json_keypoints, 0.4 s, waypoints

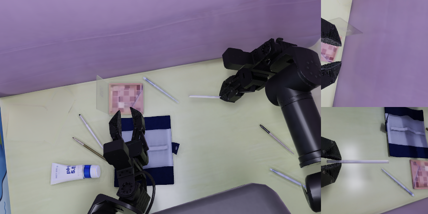R 359 -216 83, -13 48 -87, 96 -16 -23, 6. L 361 83 187, 88 -7 -47, 2 -98 17, 31. Camera 177 30 1127, 18 -5 -98, -24 -97 0
{"right": {"points": [374.9, -273.3, 186.9, 346.6, -213.8, 85.8, 372.0, -218.1, 79.6]}, "left": {"points": [255.7, 90.9, 244.0, 361.6, 57.7, 191.8, 360.7, 107.8, 182.9]}}

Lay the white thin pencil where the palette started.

{"right": {"points": [365.1, -241.2, 183.3, 335.1, -157.9, 101.7, 352.5, -162.5, 93.0]}, "left": {"points": [215.7, 60.9, 220.1, 328.9, 30.3, 183.7, 326.6, 80.7, 171.3]}}
